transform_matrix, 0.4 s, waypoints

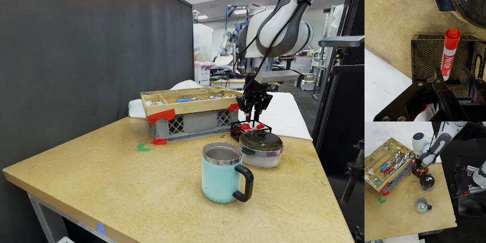R 521 -67 90, 0 1 -100, 59 81 1, 31. Camera 326 580 313, 60 -72 -34, -78 -63 -4
matrix: -0.808 0.590 0.002 0.521 0.590 0.808 0.006 -0.067 0.002 0.006 -1.000 0.090; gripper: 0.031

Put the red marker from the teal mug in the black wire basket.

matrix: -0.804 0.595 0.001 0.520 0.595 0.804 0.003 -0.067 0.001 0.003 -1.000 0.115
